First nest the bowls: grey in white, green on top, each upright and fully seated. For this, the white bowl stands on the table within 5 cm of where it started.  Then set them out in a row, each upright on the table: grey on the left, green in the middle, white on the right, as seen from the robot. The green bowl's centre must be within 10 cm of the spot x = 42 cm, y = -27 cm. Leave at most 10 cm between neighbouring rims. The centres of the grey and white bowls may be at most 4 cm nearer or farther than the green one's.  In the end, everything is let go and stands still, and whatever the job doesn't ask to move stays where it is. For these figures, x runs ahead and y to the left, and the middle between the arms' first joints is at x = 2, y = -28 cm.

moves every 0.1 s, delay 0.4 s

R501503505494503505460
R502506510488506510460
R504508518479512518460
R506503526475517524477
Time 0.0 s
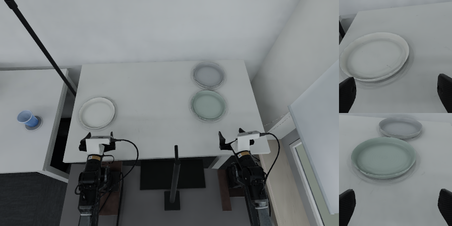C562 R572710338487541590599497515081 L426711336494540592600505505088

R507494534476522527489
R508490539477524528500
R509493540477525527500
R508498538475525526500
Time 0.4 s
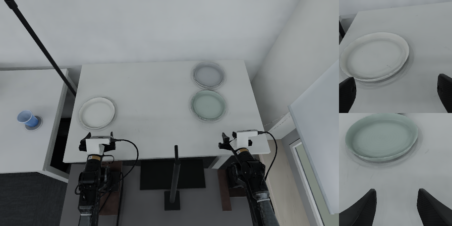C562 R572719340489566574599517500034 L426711336494540592600505505088

R507501535474527526500
R507503533473529526500
R506502528476525522500
R505501523480521518500
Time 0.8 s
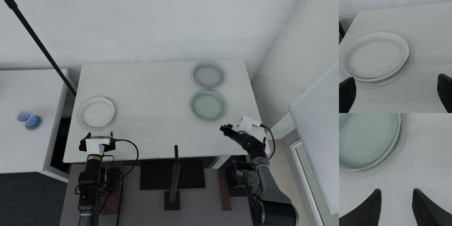C562 R573720348486581557588537469032 L426711336494540592600505505088

R503498517486515513500
R502496513490511509500
R501494508495506505500
R500492505498502503500
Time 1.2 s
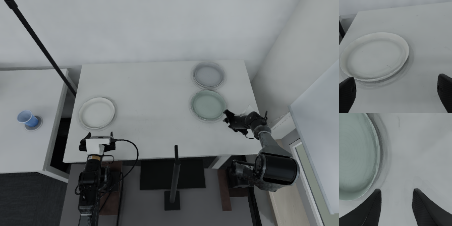C562 R575724357478592533561540431032 L426711336494540592600505505088

R500492504
R500491504
R500491504
R500490504
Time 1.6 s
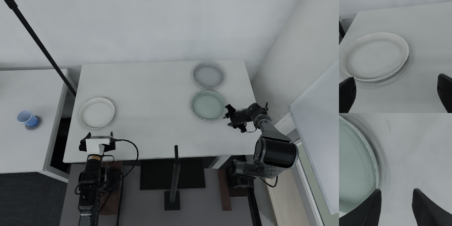C562 R575725358476593528553537424032 L426711336494540592600505505088

R500492503
R500495502
R500497501
R500498501
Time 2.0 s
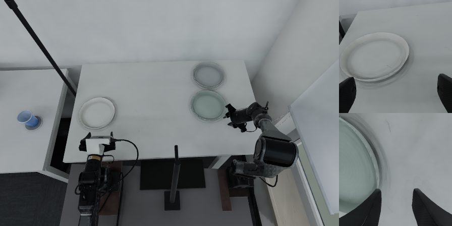C562 R575724359475593528553537424032 L426711336494540592600505505088

hold
hold
hold
hold
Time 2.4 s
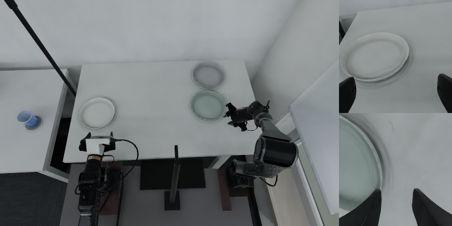C562 R575723359474592528553538424032 L426711336494540592600505505088

hold
R495505507500500500494
R490510514500500500494
R486519520
R484525523
R487524521501503501500
R490521517501503501500
R494515513
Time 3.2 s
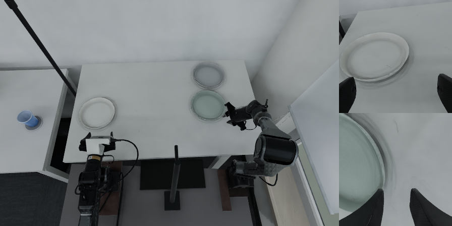C562 R573725362475593527555537425027 L426711336494540592600505505088

R495512509
R497507506
R498503504
R499501502
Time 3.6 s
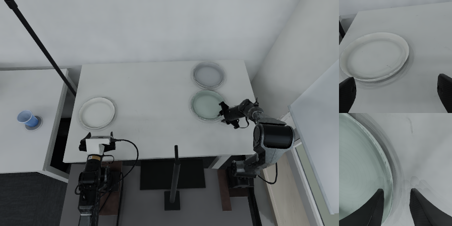C562 R570732366474593527553537424027 L426711336494540592600505505088

R499501502
R499501502
R499501502
R499501501
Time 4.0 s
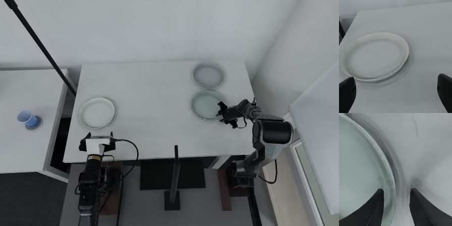C562 R569734367474593527553537424027 L426711336494540592600505505088

hold
hold
R499501499500500500473
R499501499500500500473
R500501499500500500487
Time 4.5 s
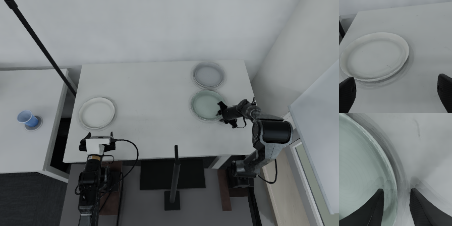C562 R569734368474592528553538424027 L426711336494540592600505505088

hold
hold
hold
R500497499
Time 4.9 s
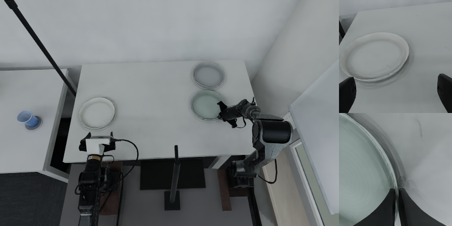C562 R569734368474592529553538425002 L426711336494540592600505505088

R500493499
R500485499
R500476499
R500470501
R501467504
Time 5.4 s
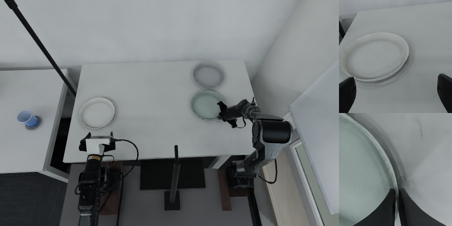C562 R569734368475592529553538424002 L426711336494540592600505505088

R502475504
R502484504
R502490504
R502491505
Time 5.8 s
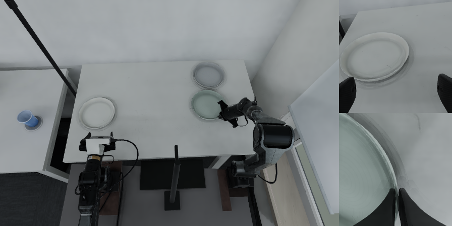C562 R568728367474593527553537424002 L426711336494540592600505505088

R502491505
R502491506
R502493505
R502496503
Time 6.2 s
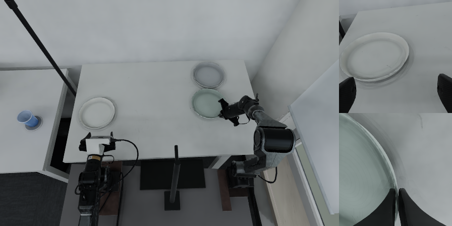C562 R568726367474593526553536424002 L426711336494540592600505505088

R501498501
hold
hold
hold
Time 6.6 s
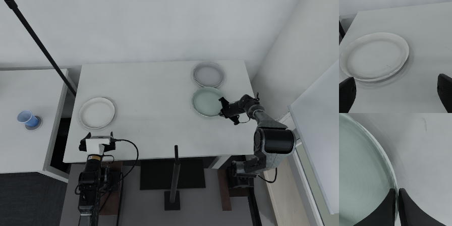C562 R569724368474593528553538424002 L426711336494540592600505505088

R501488506
R502475513
R505472535
R508474554
R510487568
R510498572499499500498
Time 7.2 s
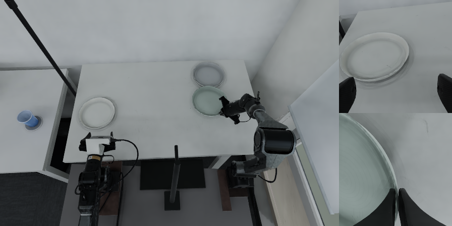C562 R569721370474592528553538424002 L426711336494540592600505505088

R510507573
R510510573
R508511563
R507510552
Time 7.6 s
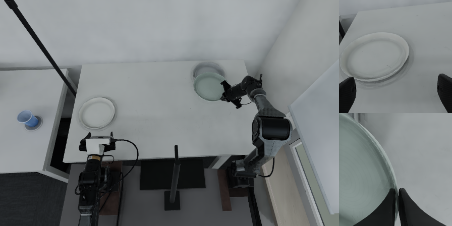C562 R571715391475593528554538424002 L426711336494540592600505505088

R504506535
R503502524
R501495513
R500490507
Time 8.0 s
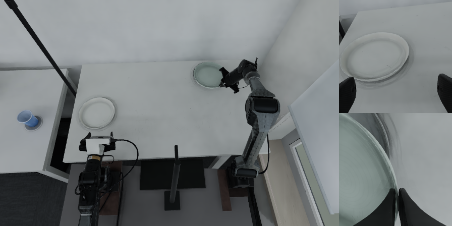C562 R574723414474593525554535424002 L426711336494540592600505505088

R500486504503500500498
R499484503503500500498
R499484502504500500498
R500487502503500500498
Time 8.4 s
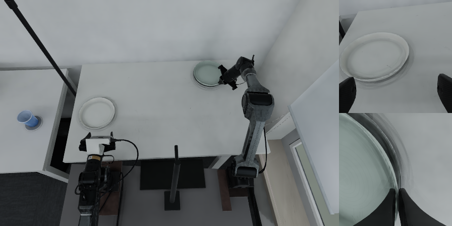C562 R574727418474594524554534423002 L426711336494540592600505505088

R500489501
R500494501
R499497500
R499498500
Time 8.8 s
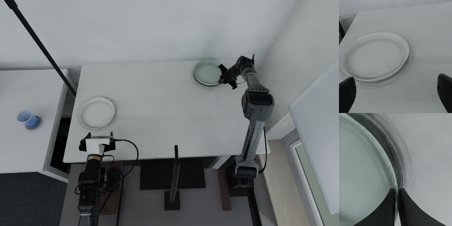C562 R574725419474593525554535424002 L426711336494540592600505505088

hold
hold
hold
R500503502
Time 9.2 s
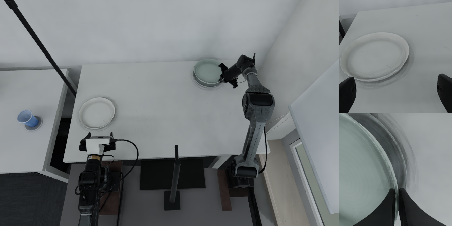C562 R574723419474593526554536424002 L426711336494540592600505505088

R500506503
R500508504
R500510505
R500509505
R500510505
R499510505
R499512505
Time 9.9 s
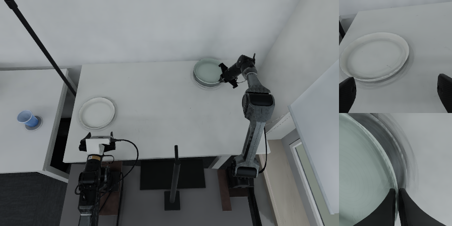C562 R574724419474593526554536424002 L426711336494540592600505505088

R499513504
R499513502
R498513501
R498513501
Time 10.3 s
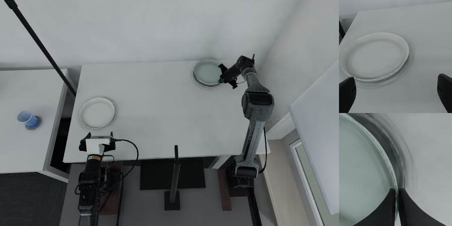C562 R575726420475593526554536424002 L426711336494540592600505505088

R498513501
R498513501
R498513500
R498512500
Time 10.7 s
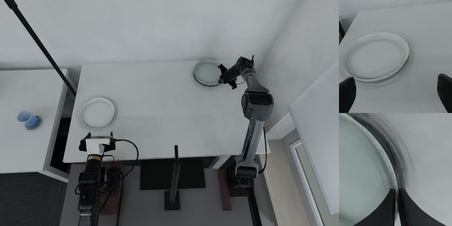C562 R575727420475593526554536424002 L426711336494540592600505505088

R498513500
R498512501
R498513501
R498513500
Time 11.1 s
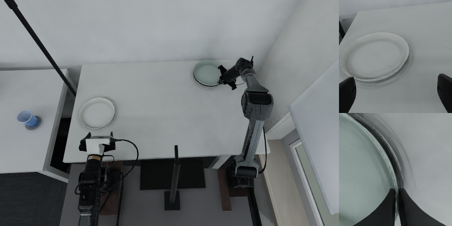C562 R575729420475593526554536424002 L426711336494540592600505505088

R498513500
R498513500
R498513499
R498513499
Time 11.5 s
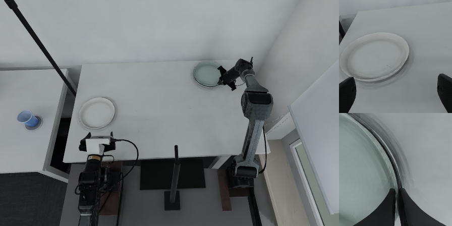C562 R575731420475593527554536424002 L426711336494540592600505505088

R500500500500500500498
hold
hold
R500502500
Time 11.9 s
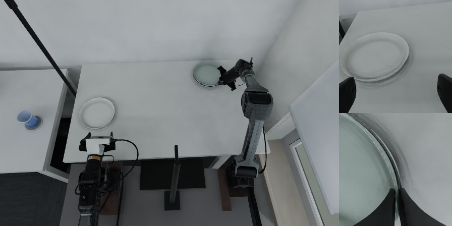C562 R575731421474593528554537425002 L426711336494540592600505505088

R500502500
R500502500500500500514
R500502500500500500509
R500502500500500500506
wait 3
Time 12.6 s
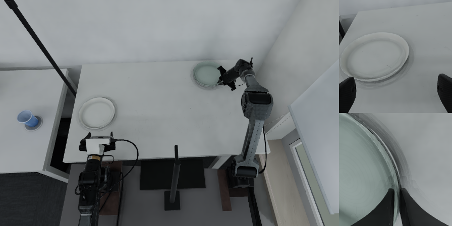C562 R575731421474593528554537425011 L426711336494540592600505505088

R501496498
R502491497
R504483494
R505476491
R506470488
R507468487498499500500
R508478486497499499500
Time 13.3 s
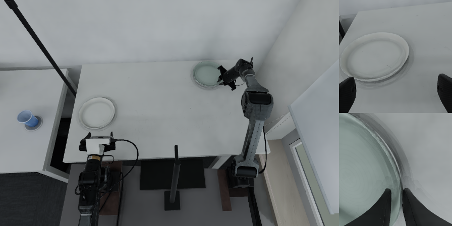C562 R575728420474592529554538425011 L426711336494540592600505505088

R509489485497498499500
R506498489497499499500
R504503491497499499500
R501505493497499500500
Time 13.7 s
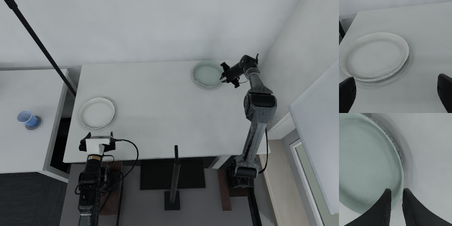C562 R577719418473592529554539426011 L426711336494540592600505505088

R501505493497499500500
R501504494
R501504494
R500504495
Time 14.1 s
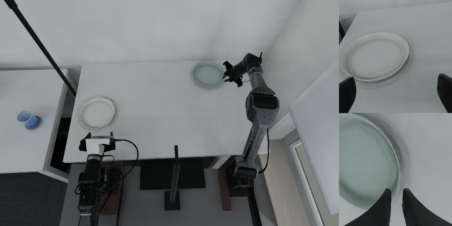C562 R578717417474592528555538426011 L426711336494540592600505505088

R500503497
R500502498
hold
hold
